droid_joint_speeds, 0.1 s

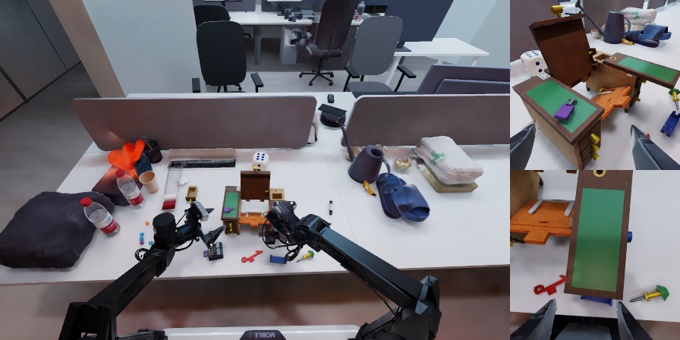R joints 45 90 81 -55 19 39, 305 -73 178, 49 8 -87, 6 -100 -6, 52. L joints -4 77 36 25 47 16, 360 150 184, 59 -78 -21, -80 -60 -2, 83. Camera -57 29 865, 69 -2 -72, -2 -100 1

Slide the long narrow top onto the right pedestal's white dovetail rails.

[-0.22, 0.14, 0.15, -0.31, -0.65, -0.03, 0.85, 0.00, 0.00, 0.00, 0.00, 0.00, 0.00, 0.06]
